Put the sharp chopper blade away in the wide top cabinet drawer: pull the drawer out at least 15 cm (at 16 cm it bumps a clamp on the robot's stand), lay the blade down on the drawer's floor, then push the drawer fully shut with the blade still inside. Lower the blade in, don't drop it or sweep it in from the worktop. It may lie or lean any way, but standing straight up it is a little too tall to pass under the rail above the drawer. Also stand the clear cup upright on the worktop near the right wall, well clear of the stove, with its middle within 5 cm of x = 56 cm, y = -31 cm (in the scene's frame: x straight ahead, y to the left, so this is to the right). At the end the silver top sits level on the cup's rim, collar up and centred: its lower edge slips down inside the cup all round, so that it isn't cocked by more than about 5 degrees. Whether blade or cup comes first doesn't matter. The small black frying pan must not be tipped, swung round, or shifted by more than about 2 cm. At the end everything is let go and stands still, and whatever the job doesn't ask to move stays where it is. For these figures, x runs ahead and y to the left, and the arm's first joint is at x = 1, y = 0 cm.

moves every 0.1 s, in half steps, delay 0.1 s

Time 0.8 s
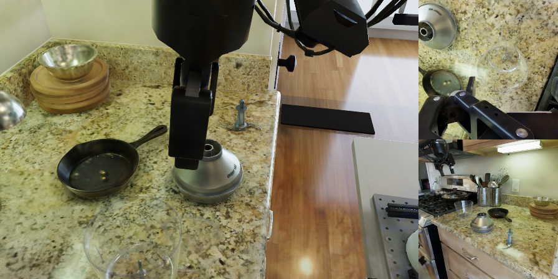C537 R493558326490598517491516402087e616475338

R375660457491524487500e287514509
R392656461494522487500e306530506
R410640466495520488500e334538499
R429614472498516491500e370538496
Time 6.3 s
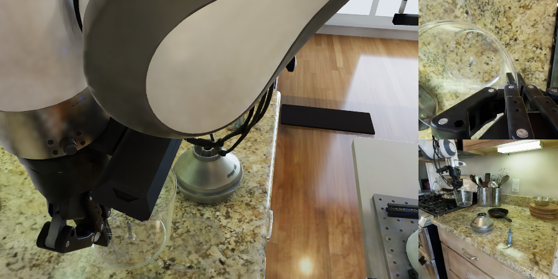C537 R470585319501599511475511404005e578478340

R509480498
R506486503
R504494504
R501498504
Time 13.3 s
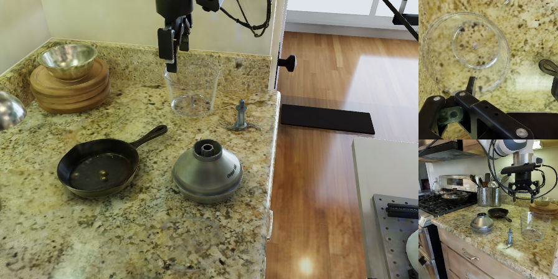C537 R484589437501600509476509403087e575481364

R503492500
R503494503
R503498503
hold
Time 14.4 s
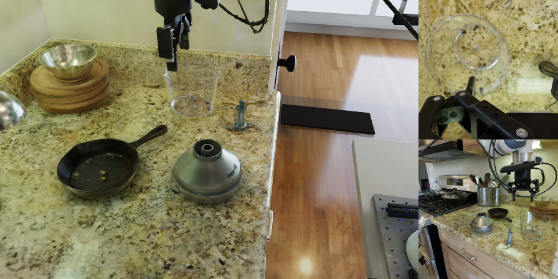C537 R485588436503599510476511404087e575481363

R529544326487498506500e563468451
R545554284487500509500e585462439
R565558268487500512500e602462434
R583556282488502511500e611466438
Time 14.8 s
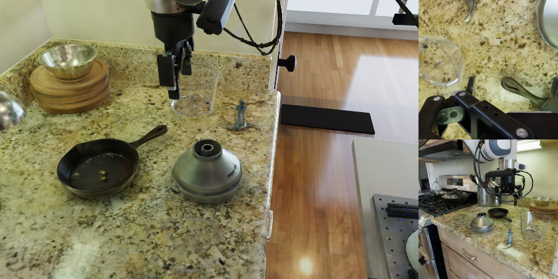C537 R487595413505600506476507403087e580478358

R590546319491502511500e606472444
R576530378494502511500e587480459
R549514434497504511500e562488473
R523502471497504511500
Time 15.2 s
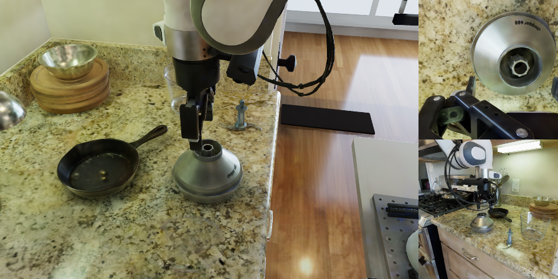C537 R499603387505600502477503403087e590474351

R506496489498504510500
R497496494498502510500
R493498495498502510500
R493498495497502508500
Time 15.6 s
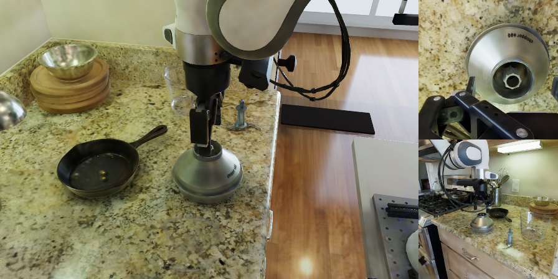C537 R501603385503600501476502403087e594474350

R497498497498502507500
hold
hold
hold
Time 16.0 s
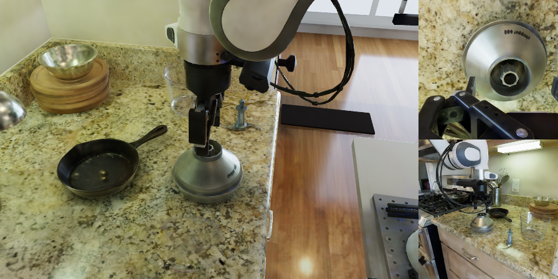C537 R500603385500600501475501403087e595474349

hold
hold
hold
hold
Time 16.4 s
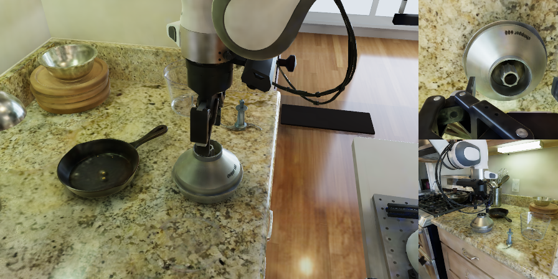C537 R501602385500600501475500403087e595474349

hold
hold
R499520501499500499491
R497538503499500499491
R497544503499500499485
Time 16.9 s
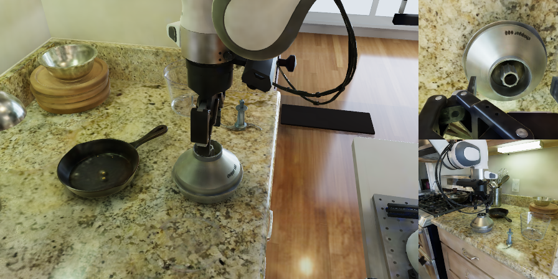C537 R501603385499600500475500403081e595474349

R496546504500500497492
R493536504500500497493
R493524504
R493514504500500500460
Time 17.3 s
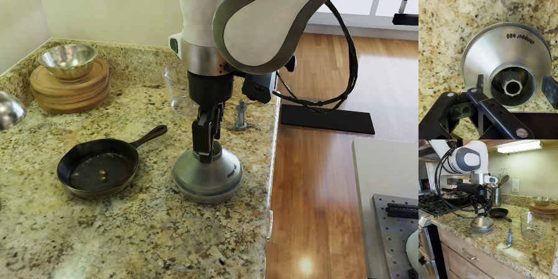C537 R501608385500600500476500403070e592474350

R493508504500500500460
R494506503500500500460
R494508503500500500460
R496508501501500499460
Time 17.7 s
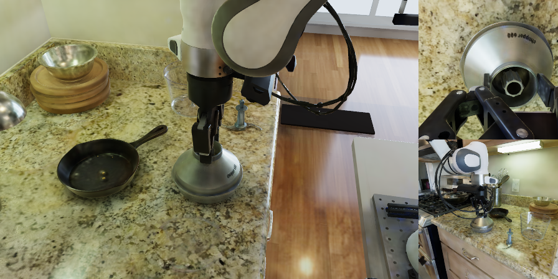C537 R501608385500600500476500403057e591474350

R496508501501500499460
R497508503501500499460
R496508501
R497508503
R497508503
R497508503
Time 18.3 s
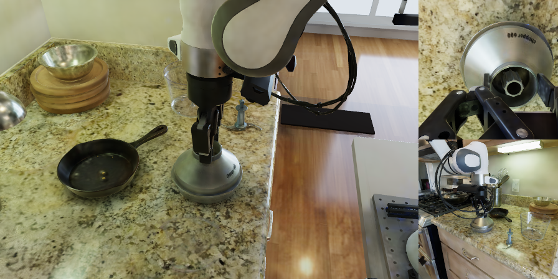C537 R500608385499600500476500403057e591474350

R499464501
R500420500
R501420501
R504426499
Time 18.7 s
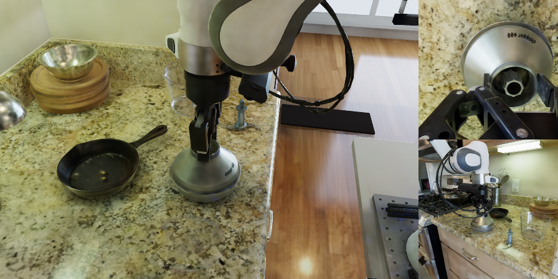C537 R499606385499600500476500403057e591474350

R511442498
R516458497
R516466497
R516468497
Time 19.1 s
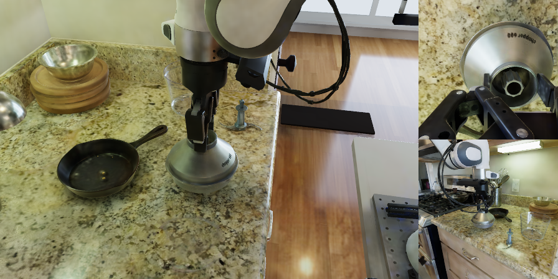C537 R498602385499600500476500403057e594474349

R513470496
R510476499
R507486499
R503498500
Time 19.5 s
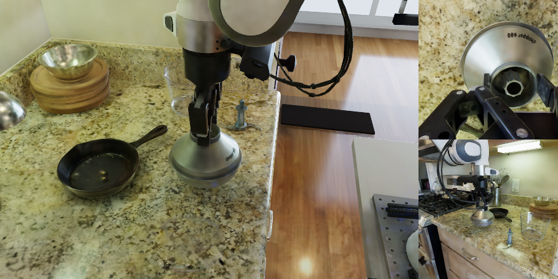C537 R500598385500600501476501403057e597473348

R501506499
R501510499
R501510499
R499508499
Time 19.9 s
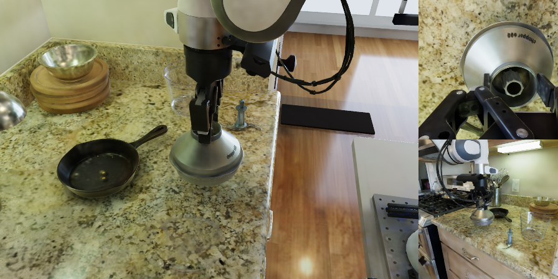C537 R500597385500600501476501403057e598473348

R497506500
R496504501
R494504500
R494504500
R494504500
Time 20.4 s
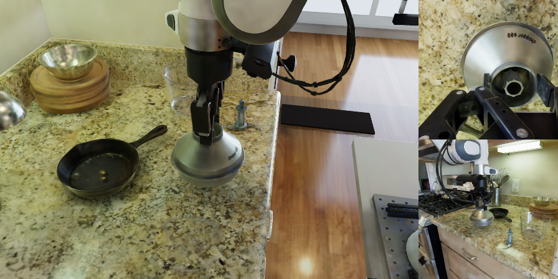C537 R501598385501600501475501403057e598473348

R493502501
R493500501
R493500501
R496498501
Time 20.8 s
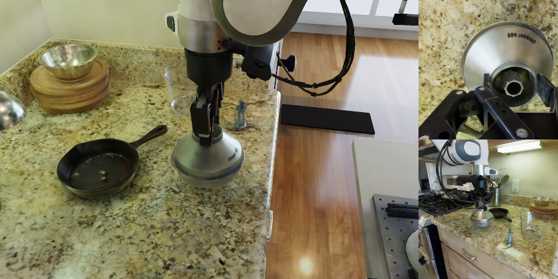C537 R501598385501600501476501403057e598473348

hold
hold
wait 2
R491492511e494500503
R475474538e482502510
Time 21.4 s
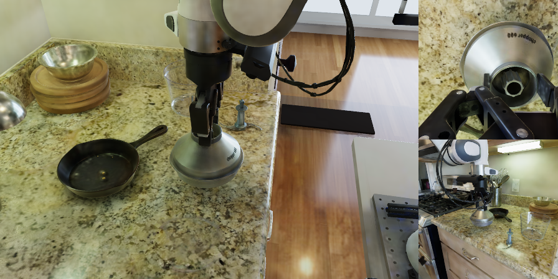C537 R500598385500600501476501403057e597473348

R455448581497500500490e466504520
R442420630e449508533
R439400674496498496490e433514545
R446388700496498496490e422518554
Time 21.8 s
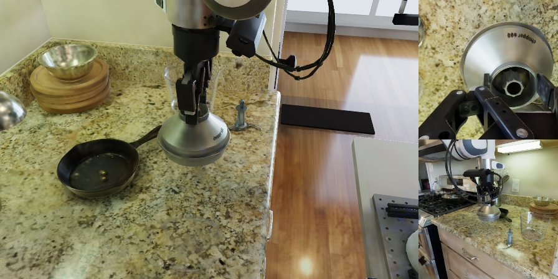C537 R494590396497600502474501403057e594474351

R457388703495496494490e419524560
R472398687495496494490e422526560
R481418652493494493490e431526557
R486446601492494494490e444522545
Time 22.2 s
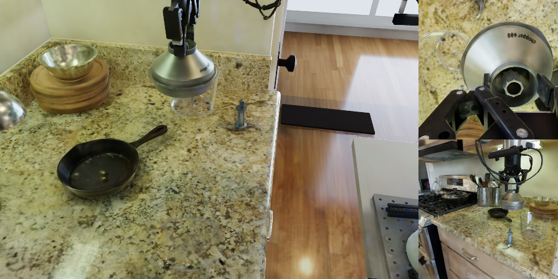C537 R489572426498600504473503404057e587476357

R487474552490494495490e462516532
R488494514490494498490
R492502494490494498490
R496502490490494498490
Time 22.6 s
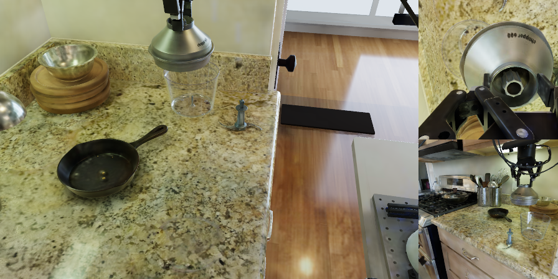C537 R487567437500600504473504404057e581478361

R502500490490494498490
R505498493492496500490
R503498497493496501490
hold
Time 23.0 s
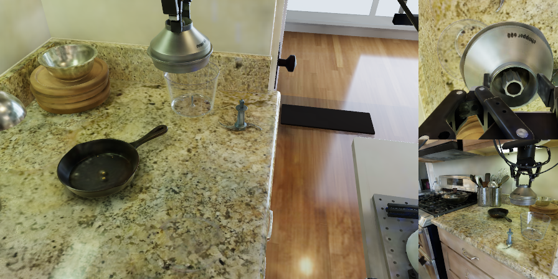C537 R487567436500600502475502403057e581478362

hold
hold
hold
hold
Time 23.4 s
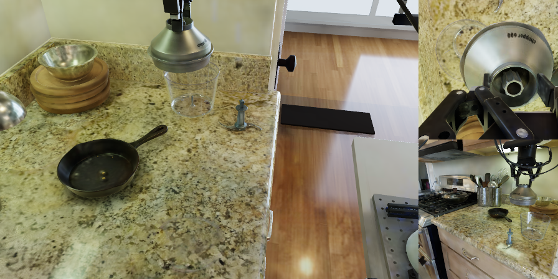C537 R487567436500600500476500403057e581478362

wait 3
R507514523
R513528547
R518542570
R517550584
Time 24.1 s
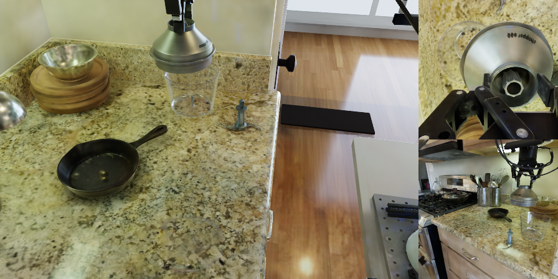C537 R488569438501600500476500403057e580479363

R511550584
R505544577
R497542556
R494542541
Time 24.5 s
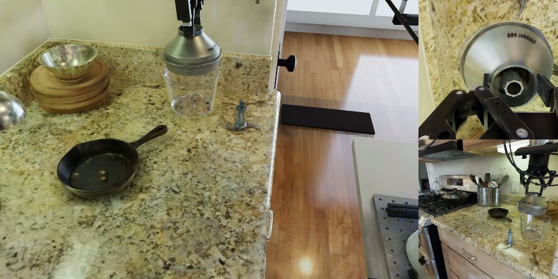C537 R492576449501600499476499403057e576481368

R490542525
R492544515
R494544511
R495546507
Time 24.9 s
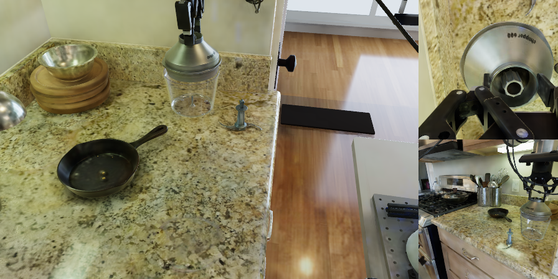C537 R492582452501600499476499403057e573483371

R497540506
R500534503
R501520501
R501512501
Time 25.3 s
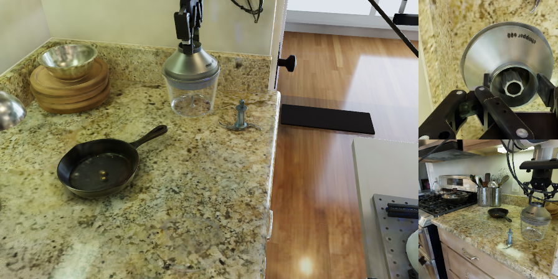C537 R491587453502600499476499403057e572485372

R503506500503500503522
R503504500503500503522
R503502500503500503522
R503500500503500503516
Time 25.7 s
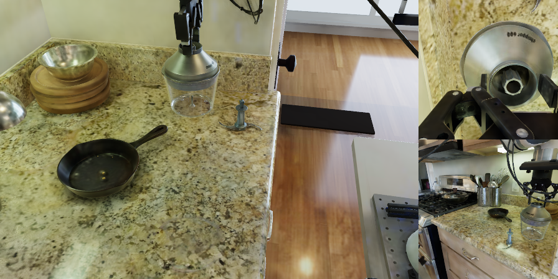C537 R491587453501600499476499403067e571485372

R507468499503500503507
R509436498
R522420488503500503504
R537416478503500500505
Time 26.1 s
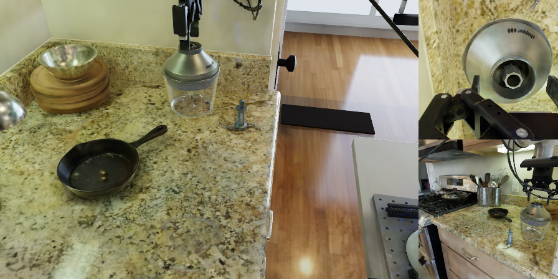C537 R490583453500600499476499403078e573484371

R551426470501500499508
R558438466
R552466471
R544488480
